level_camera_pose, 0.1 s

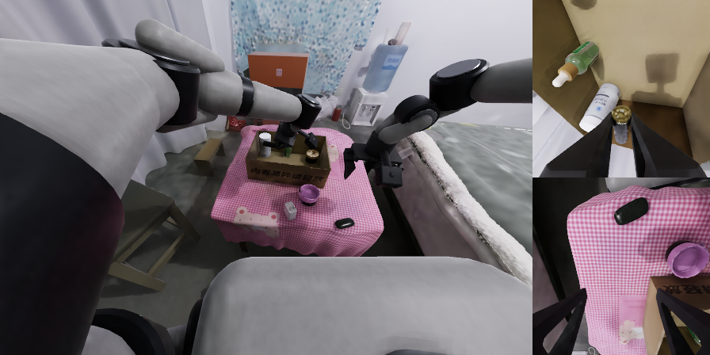R 270 329 319, 1 100 1, -98 1 18, 79. L 48 351 514, -25 90 37, -31 28 -91, 20. Base. Camera 461, -1 72 70, 100 1 0
R568582330501600501402501518079 L512588378475590537469528409020 B500500500

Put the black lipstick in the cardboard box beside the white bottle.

R568582330501600500402501518081 L513591379475590537468528409000
